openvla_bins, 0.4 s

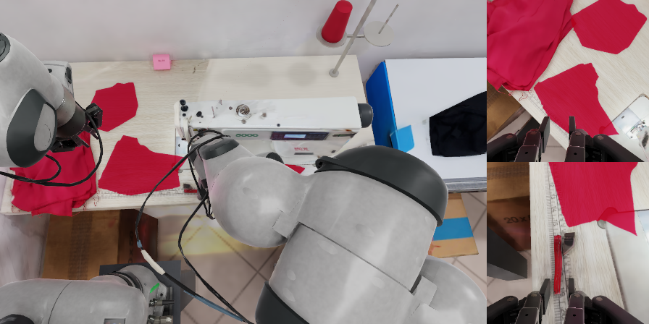R -114 90 920, -54 22 81, 7 -95 30, 25. L -375 -56 706, -11 25 96, 66 -70 26, 26. Camera 926, 4 -31 -95

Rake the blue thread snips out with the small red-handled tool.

127 128 128 128 127 128 75 128 128 128 129 128 128 76
